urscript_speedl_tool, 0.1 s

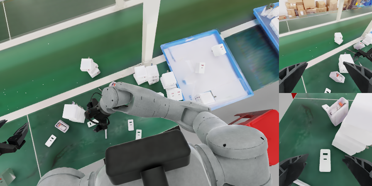R -225 789 113, -58 77 -27, -42 0 91, 79. L -434 575 71, 12 60 79, 99 -3 -13, 79. Camera 823, 0 95 31, 100 0 0

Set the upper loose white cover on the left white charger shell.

speedl(in_tool([-0.018, 0.000, 0.020, 0.00, 0.00, 0.00]), a=5) # right
rq_move(126) # right
speedl(in_tool([0.000, 0.000, 0.000, 0.00, 0.00, 0.00]), a=5) # left
rq_move(94) # left
